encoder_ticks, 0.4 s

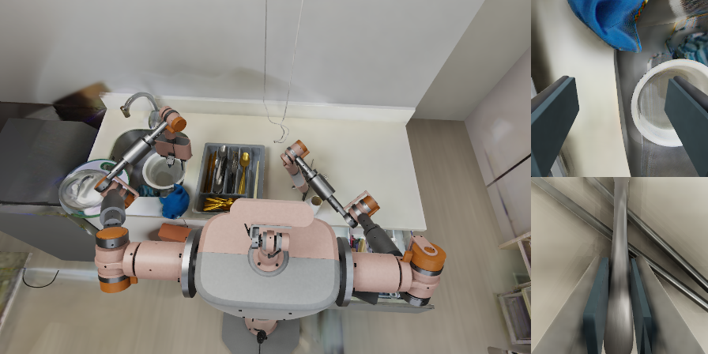R joints 146 -99 -136 -57 11 109 105, 502 -152 16, 15 -34 -93, -92 -39 -1, 12. L joints -134 -64 136 -90 -52 114 144, 496 404 130, -17 6 -98, 14 99 4, 51. Camera -189 10 1293, 49 1 -87, 5 -100 2
3705,926,504,1404,2177,3290,3237,12,523,1318,3597,1028,1454,3346,3691,51

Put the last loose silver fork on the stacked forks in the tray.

3714,925,508,1392,2178,3311,3236,0,523,1318,3597,1028,1454,3346,3691,50
